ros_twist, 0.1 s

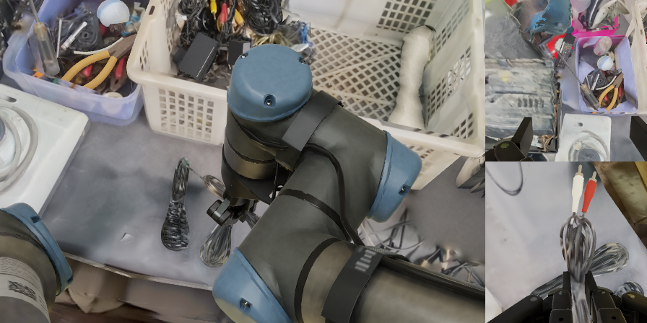R 275 -27 93, -3 -5 -100, -86 52 0, 15. L 376 395 435, 49 0 -87, 1 -100 1, 88. Camera -1 1 797, 44 -1 -90, 21 -97 12

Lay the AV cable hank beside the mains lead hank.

right_twist: {linear: {x: 0.010, y: -0.115, z: -0.030}, angular: {x: -0.11, y: 0.08, z: -1.51}}
right_gripper: {position: 0.000}
left_twist: {linear: {x: 0.000, y: 0.000, z: 0.000}, angular: {x: 0.00, y: 0.00, z: 0.00}}
left_gripper: {position: 0.088}
